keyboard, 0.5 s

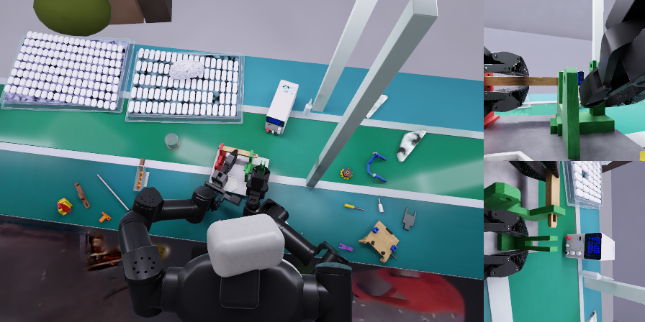R 88 1327 439, 22 50 84, 97 -1 -25, 22. L -29 1291 500, 49 0 87, 1 100 0, 16. Camera 1389, 0 94 34, 100 0 0

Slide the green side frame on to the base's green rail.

R> a1 f1 z15 L> z15
